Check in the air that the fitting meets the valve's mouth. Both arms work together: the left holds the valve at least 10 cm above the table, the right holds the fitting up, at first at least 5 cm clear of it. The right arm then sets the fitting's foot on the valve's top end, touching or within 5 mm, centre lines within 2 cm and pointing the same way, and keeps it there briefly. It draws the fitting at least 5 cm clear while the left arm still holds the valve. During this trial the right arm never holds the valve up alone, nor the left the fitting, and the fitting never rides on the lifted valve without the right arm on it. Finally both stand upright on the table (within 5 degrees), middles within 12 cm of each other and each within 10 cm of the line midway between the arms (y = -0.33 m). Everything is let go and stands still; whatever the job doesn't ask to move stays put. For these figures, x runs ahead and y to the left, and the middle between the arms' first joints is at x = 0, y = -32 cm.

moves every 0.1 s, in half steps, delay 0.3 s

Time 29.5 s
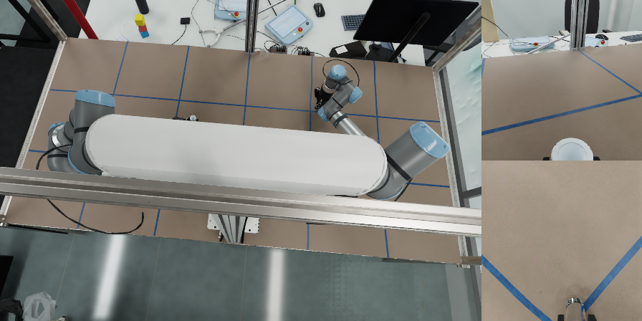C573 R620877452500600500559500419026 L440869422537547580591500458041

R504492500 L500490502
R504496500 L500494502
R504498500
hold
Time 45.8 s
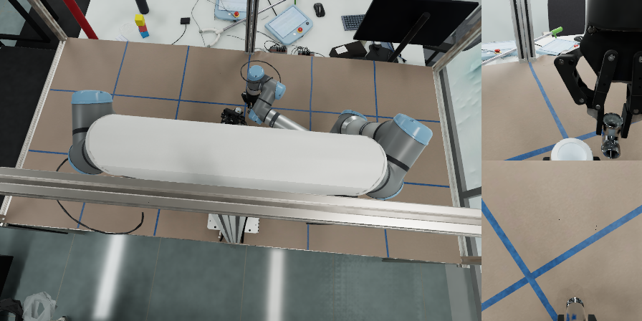C573 R520874442498600495580498440026 L503871436535548580591503458041

R500504500
hold
hold
hold
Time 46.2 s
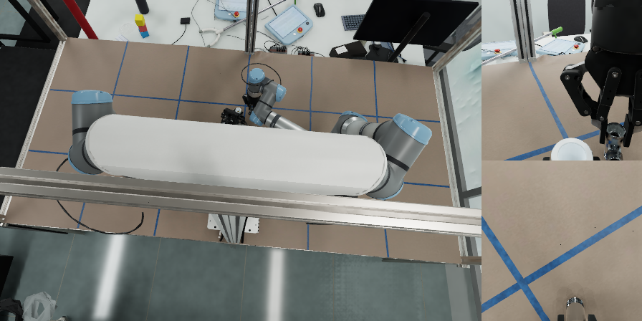C573 R522878441499600495580498440026 L503871436535548580591503458041

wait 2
R500502500 L500502500
R500504500 L500504500
R500506500 L500508500
R500508500 L500510500
R500508500 L500510500
R500508500 L500510500
R500508500 L500510498
R500508500 L500510498
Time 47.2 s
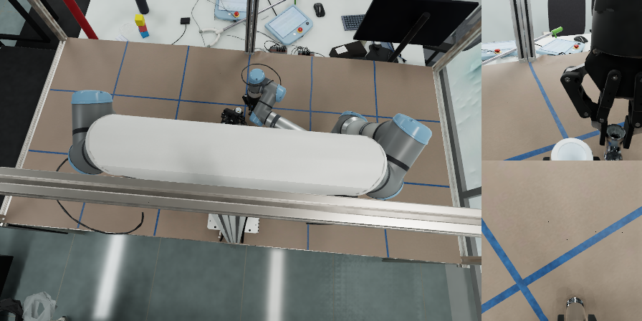C573 R522879441499600495580498440026 L503871436535548580591503458041

R500508500 L500510498
R500508500 L500510498
R498508500 L500510498
R498508500 L500510498
